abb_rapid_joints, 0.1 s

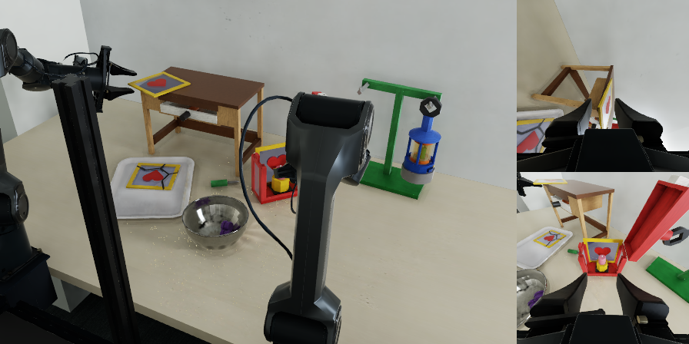R joints 10 101 -49 -77 -35 52, 407 -130 135, 58 62 -53, 73 -69 -1, 49. L joints 31 108 -66 -94 57 35, 476 368 208, 83 -47 -30, 25 -16 95, 39. Camera -442 -448 706, 75 37 -54, 44 -90 0
T_ROB_R: MoveAbsJ [10.0,100.5,-49.2,-77.1,-35.4,51.5], vmax, fine, tool0;
T_ROB_R: g_MoveTo 49.2;
T_ROB_L: MoveAbsJ [31.0,108.3,-65.8,-94.5,56.7,35.5], vmax, fine, tool0;
T_ROB_L: g_MoveTo 38.8;

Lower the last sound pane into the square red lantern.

T_ROB_R: g_MoveTo 49.8;
T_ROB_L: MoveAbsJ [29.6,108.7,-66.6,-95.0,54.8,34.7], vmax, fine, tool0;
T_ROB_L: g_MoveTo 40.3;
